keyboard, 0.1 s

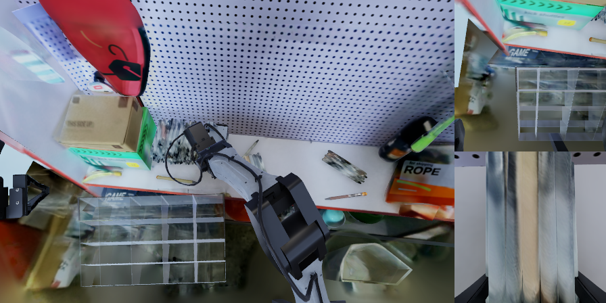R -32 681 366, 7 84 54, 99 -2 -11, 54. L -396 408 138, -1 89 45, 100 -1 5, 98. Camera 706, 0 88 48, 100 0 0

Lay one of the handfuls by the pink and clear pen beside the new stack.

R> d1 f1 x41
